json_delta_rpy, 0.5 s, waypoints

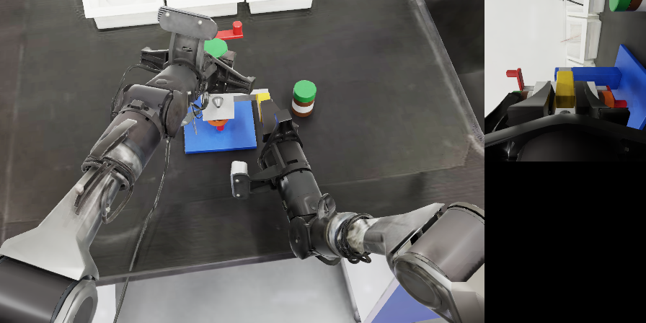R 528 -61 126, 98 17 -1, -1 0 -100, 19. L 584 17 210, 79 -41 -46, 46 89 0, 40. Camera 13 50 819, 52 -7 -85, -14 -99 0

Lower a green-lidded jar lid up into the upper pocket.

{"right": {"position": {"x": 0.0, "y": 0.0, "z": 0.1}, "rotation": {"roll": -0.1, "pitch": 0.0, "yaw": 0.0}, "grip": 0.19}, "left": {"position": {"x": -0.1, "y": -0.1, "z": -13.8}, "rotation": {"roll": -0.1, "pitch": -0.4, "yaw": 0.1}, "grip": 0.43}}
